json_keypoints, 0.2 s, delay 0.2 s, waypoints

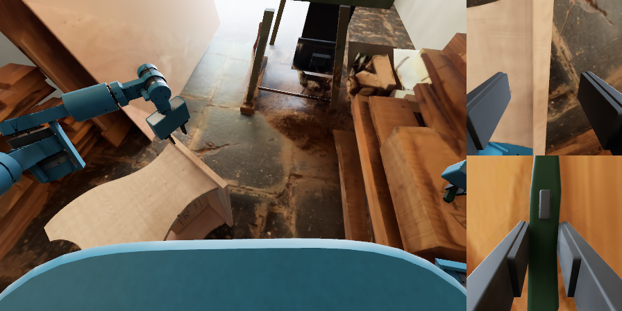R 359 -743 647, 27 -29 -92, -74 -67 0, 21. L 608 215 656, 13 -3 -99, 73 -67 11, 54. Base. Camera 65 -1 1262, 59 0 -81, -2 -100 -1
{"right": {"points": [326.3, -708.1, 757.4, 373.8, -729.7, 647.4, 343.8, -757.1, 647.3]}, "left": {"points": [592.3, 218.1, 775.4, 634.9, 189.9, 660.7, 580.8, 239.8, 652.3]}, "base": [0.0, 0.0, 0.000]}

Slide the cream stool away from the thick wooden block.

{"right": {"points": [326.8, -708.8, 757.3, 386.0, -719.1, 647.2, 331.8, -768.8, 647.2]}, "left": {"points": [591.6, 217.8, 775.2, 634.4, 188.6, 660.7, 580.8, 239.0, 651.8]}, "base": [0.0, 0.0, 0.001]}
